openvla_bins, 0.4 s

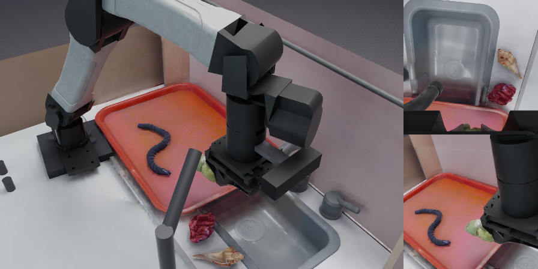R 41 70 635, 4 76 65, -77 44 -47, 23. Camera 557, 0 -78 -63

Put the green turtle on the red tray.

111 101 161 130 139 136 45
